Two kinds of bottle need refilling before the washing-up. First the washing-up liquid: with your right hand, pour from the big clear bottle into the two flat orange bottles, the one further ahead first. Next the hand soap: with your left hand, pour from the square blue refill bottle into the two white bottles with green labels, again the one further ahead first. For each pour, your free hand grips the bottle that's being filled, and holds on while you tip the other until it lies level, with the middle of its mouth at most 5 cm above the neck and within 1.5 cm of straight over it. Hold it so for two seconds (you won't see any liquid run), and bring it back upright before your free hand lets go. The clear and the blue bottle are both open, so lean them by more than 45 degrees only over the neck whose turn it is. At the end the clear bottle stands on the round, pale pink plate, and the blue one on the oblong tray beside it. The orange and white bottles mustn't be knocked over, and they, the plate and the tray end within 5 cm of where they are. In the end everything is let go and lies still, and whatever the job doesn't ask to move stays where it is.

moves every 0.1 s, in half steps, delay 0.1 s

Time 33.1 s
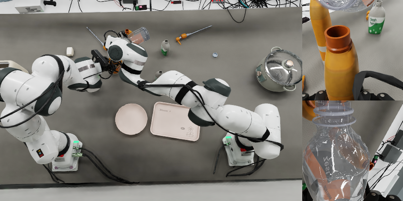C571 R466765433509575566457443570073e558710318 L442798416562558553565500424041e393666316

L499500504
R504500501
R504500501
hold
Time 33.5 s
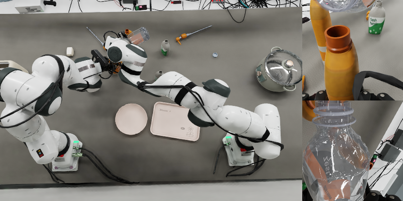C571 R466765433510574567457442570073e558710318 L442798416562558553565500424041e393666317

hold
hold
hold
hold
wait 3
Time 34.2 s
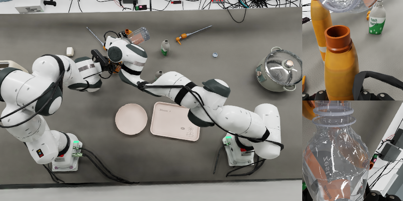C571 R467765433510574567457442570073e558710318 L442798417562558553565500424041e393666317

hold
hold
hold
hold
hold
